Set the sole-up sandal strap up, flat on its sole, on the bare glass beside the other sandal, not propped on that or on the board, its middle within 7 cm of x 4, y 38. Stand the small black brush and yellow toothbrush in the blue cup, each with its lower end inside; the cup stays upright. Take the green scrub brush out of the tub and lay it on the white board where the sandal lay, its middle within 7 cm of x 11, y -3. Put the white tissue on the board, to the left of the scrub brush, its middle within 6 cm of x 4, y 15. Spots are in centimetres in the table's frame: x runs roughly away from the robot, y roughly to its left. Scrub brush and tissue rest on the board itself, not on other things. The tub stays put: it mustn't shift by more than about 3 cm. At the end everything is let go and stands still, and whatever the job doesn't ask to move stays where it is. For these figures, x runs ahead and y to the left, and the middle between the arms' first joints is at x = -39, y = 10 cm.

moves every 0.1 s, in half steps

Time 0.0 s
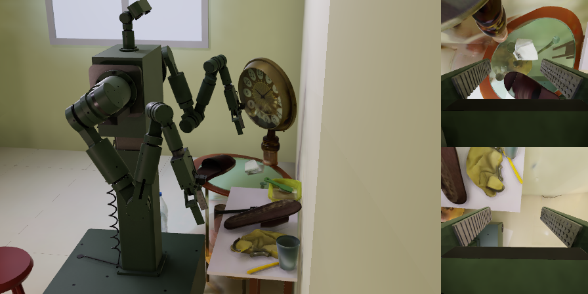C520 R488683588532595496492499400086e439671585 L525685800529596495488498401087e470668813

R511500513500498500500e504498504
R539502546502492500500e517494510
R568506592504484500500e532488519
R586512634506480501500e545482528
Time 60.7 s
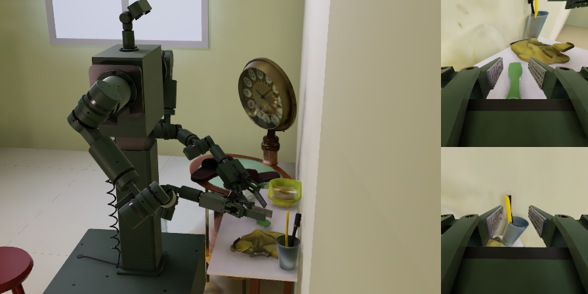C520 R538685599589505454457474414049e454654569 L536707654552547428418504443049e448674779

hold
hold
hold
hold
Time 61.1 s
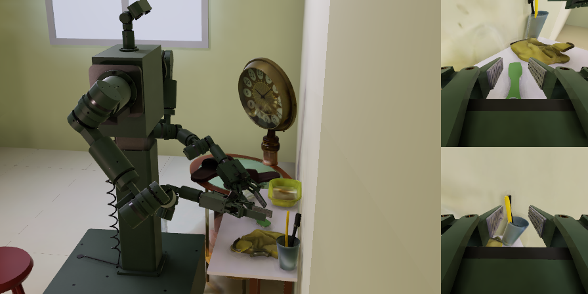C520 R538685599589505454457474414049e454654569 L536707654552547428418504443049e448674779

hold
hold
hold
hold
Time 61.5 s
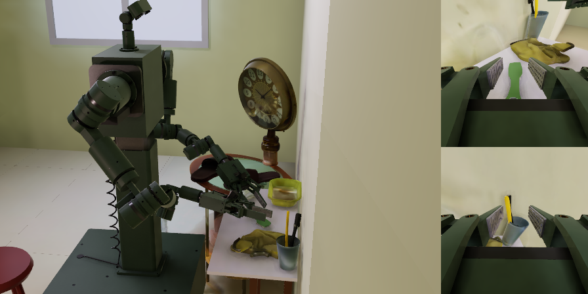C520 R538685599589505454457474414049e454654569 L536707654552547428418504443049e448674779

done
